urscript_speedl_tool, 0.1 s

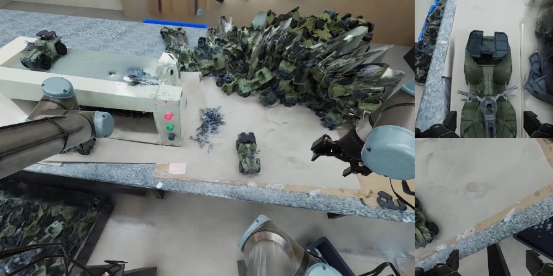R 384 512 231, 0 100 0, 84 0 -54, 88. L -535 677 420, -34 94 1, 5 0 100, 88. Camera 753, 2 84 54, 100 -3 0

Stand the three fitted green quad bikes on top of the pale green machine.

speedl(in_tool([0.000, 0.000, 0.000, 0.00, 0.00, 0.00]), a=5) # right
rq_move(0) # right
speedl(in_tool([-0.003, 0.002, 0.028, 0.00, 0.00, 0.00]), a=5) # left
rq_move(0) # left
